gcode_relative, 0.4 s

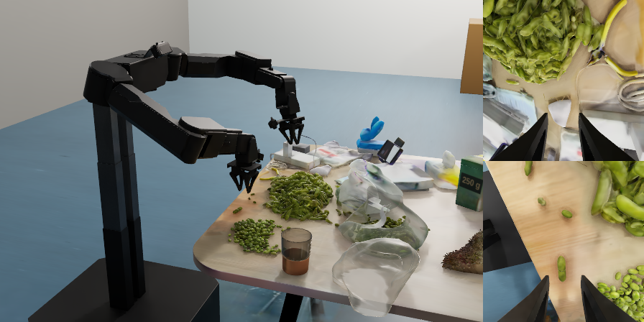R 397 -16 77, 1 2 -100, 96 -27 0, 33. L 481 324 152, 24 -10 -97, -84 48 -26, 32. Camera 975 -1676 818, -31 89 -34, 94 33 0

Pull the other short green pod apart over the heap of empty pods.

T1 G91 G1 X-5.2 Y-4.7 Z-16.6 A-0.8 B0.6 C2.0 S34.5
T2 G91 G1 X0.0 Y0.0 Z0.0 A0.0 B0.0 C0.0 S33.8
